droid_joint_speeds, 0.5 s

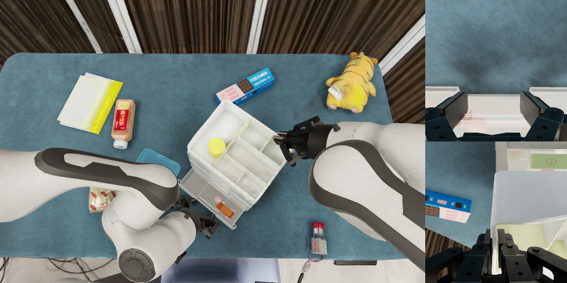R joints 44 -32 -42 -162 27 159 57, 436 -157 242, 35 52 -78, -83 55 0, 5. L joints 63 46 -73 -165 141 142 36, 286 24 31, 43 -29 -85, 56 83 0, 54. Camera 192 -17 845, 35 3 -94, 7 -100 -1

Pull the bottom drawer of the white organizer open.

[0.00, 0.00, 0.00, 0.00, 0.00, 0.00, 0.00, 1.00, 0.02, -0.06, -0.01, -0.03, 0.05, 0.04, -0.06, 0.22]
